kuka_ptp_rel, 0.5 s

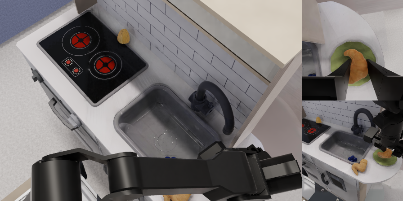R joints -33 120 86 -39 -7 -22, 396 -229 91, 31 -5 -95, -16 -99 0, 26. Camera 159 -214 795, 31 34 -89, 74 -67 0

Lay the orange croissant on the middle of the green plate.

PTP_REL {A1 -0.03, A2 0.29, A3 -1.05, A4 1.22, A5 -0.15, A6 0.51}
GRIP(42.3)
